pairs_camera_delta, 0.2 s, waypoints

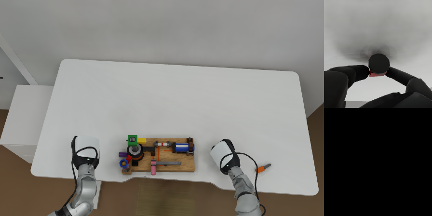R 266 188 1210, 29 -10 95, -78 -60 17, 24, tips -11 91 190, -11 131 193, -17 98 120, -37 101 116, -58 103 121. L -279 165 1066, -37 9 92, 17 -97 16, 34, tips -6 79 199, -5 128 203, 5 92 124, 26 97 121, 46 101 126. Camera 1193, 0 -45 -89

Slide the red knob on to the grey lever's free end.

R: position x=-4 y=-12 z=-15 rotation rx=+1.0 ry=-0.2 rz=-0.6 grip=-24 | L: position x=+0 y=+0 z=+0 grip=+6 index index_x=+0 index_y=-1 index_z=+0
